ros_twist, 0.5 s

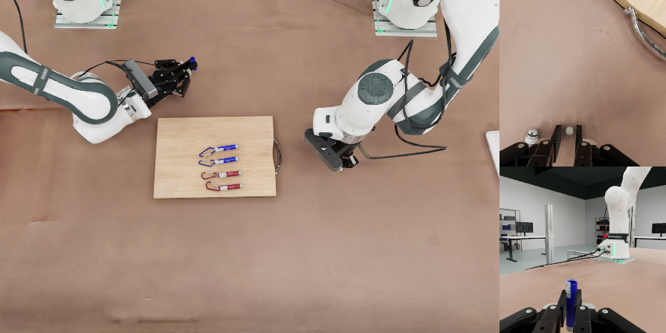R 256 -146 88, -63 77 0, 77 63 -1, 13. L 506 248 13, 6 -8 -99, -78 -63 1, 20. Camera 872 23 1030, -32 0 -95, -1 100 0

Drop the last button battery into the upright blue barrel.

right_twist: {linear: {x: 0.000, y: 0.000, z: 0.000}, angular: {x: 0.00, y: 0.00, z: 0.00}}
right_gripper: {position: 0.000}
left_twist: {linear: {x: 0.000, y: 0.001, z: -0.004}, angular: {x: 0.00, y: 0.00, z: 0.01}}
left_gripper: {position: 0.000}
